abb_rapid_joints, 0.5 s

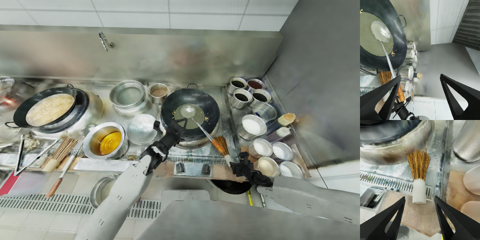R joints -17 -76 81 121 -73 3 -40, 322 -295 93, 63 10 -77, 17 -99 1, 64. L joints -17 30 -20 -134 104 5 -24, 432 45 368, 79 -59 -18, 5 -22 97, 88. Torso joints -126. Base. Camera 160 61 846, 54 0 -84, 0 -100 0
T_ROB_R: MoveAbsJ [-17.0,-76.4,81.0,120.8,-72.9,3.4,-39.6], vmax, fine, tool0;
T_ROB_R: g_MoveTo 64.2;
T_ROB_L: MoveAbsJ [-17.2,30.1,-20.2,-134.2,104.0,5.0,-24.4], vmax, fine, tool0;
T_ROB_L: g_MoveTo 88.2;
Set_torso [-125.7];
Set_base [0.0,0.0,0.0];

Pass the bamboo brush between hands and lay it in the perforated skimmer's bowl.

T_ROB_R: MoveAbsJ [-16.9,-72.1,81.5,114.4,-71.4,3.9,-37.1], vmax, fine, tool0;
T_ROB_R: g_MoveTo 65.5;
T_ROB_L: g_MoveTo 90.0;
